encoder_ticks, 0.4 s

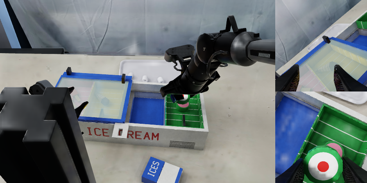R joints 21 96 -62 4 39 -7, 353 -157 128, 36 15 -92, 42 -91 1, 47. L joints -34 87 -12 -4 -59 31, 295 123 162, 86 -47 -18, -49 -71 -50, 45. Camera -157 -48 592, 75 2 -66, 3 -100 0
2282,3138,1342,2098,2489,1971,47,1656,3037,1916,1998,1378,2398,45

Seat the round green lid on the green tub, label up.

2276,3123,1381,2056,2445,2068,2,1656,3037,1916,1998,1378,2398,46
